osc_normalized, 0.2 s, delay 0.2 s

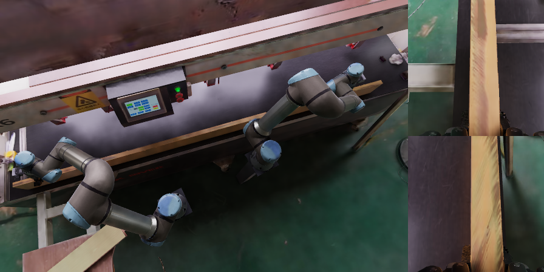R 121 -988 92, -10 -35 -93, -98 19 4, 28. L 488 923 91, 3 40 -92, 98 -19 -5, 29. Camera -119 172 1387, 29 -15 -94, -46 -89 0

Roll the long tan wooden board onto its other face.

[-0.009, -0.001, 0.002, 0.000, 0.000, 0.000, 1.00, -0.011, -0.001, 0.001, 0.000, 0.000, 0.000, 1.00]
